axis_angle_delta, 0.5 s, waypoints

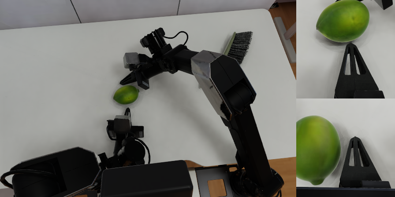R 368 45 28, -13 86 -50, 99 10 -8, 0. L 258 38 34, 95 -13 -28, -13 -99 1, 0. Camera 66 -7 673, 34 -4 -94, -11 -99 0

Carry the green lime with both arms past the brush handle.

right position: -1.4 0.3 -0.5; rotation: -0.61 -0.34 -0.72 0.9
left position: 1.1 0.4 -0.5; rotation: 0.87 0.20 0.45 0.7
